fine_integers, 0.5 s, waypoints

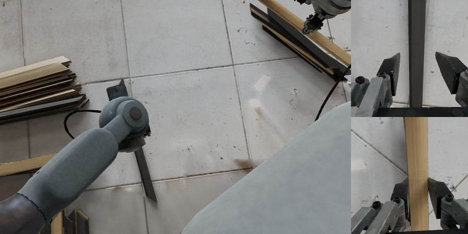R 304 -525 128, 8 2 -100, 23 -97 0, 23. L 356 5 55, 9 -3 -100, -34 -94 0, 44. Camera 113 50 1188, 19 -14 -97, -60 -80 0
30363,-52471,12817,-31074,-3617,-1303,2330,35618,532,5463,30794,-5376,1387,4448

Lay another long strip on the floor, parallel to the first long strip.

30301,-43090,12832,-31366,-1268,-1375,44,37732,5655,12280,31352,-696,276,4600
